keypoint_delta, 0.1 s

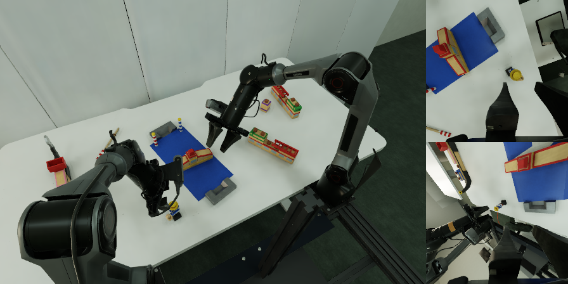R 12 615 487, -47 69 -55, 75 64 16, 50. L -136 672 342, 25 97 4, 14 0 -99, 56. Camera 804, 0 78 63, 100 0 0

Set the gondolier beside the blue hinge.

R500500500496497499503502501 L508527499502499494502500503
